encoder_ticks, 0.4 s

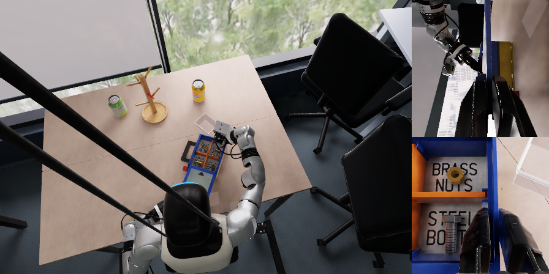R joints -71 -40 34 51 12 22 71, 396 -122 63, 27 61 -75, 91 -42 -1, 8. L joints 19 26 11 -23 63 -69 1, 153 47 76, 43 -90 -5, -7 2 -100, 4. Camera -87 -39 1041, 46 -3 -89, -11 -99 -2
1235,1594,2431,2629,2189,2298,2852,8,2269,2342,2169,1790,2762,1265,2059,4

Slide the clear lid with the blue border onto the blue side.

1235,1594,2431,2629,2189,2297,2852,0,2210,2332,2140,1827,2772,1283,2042,0
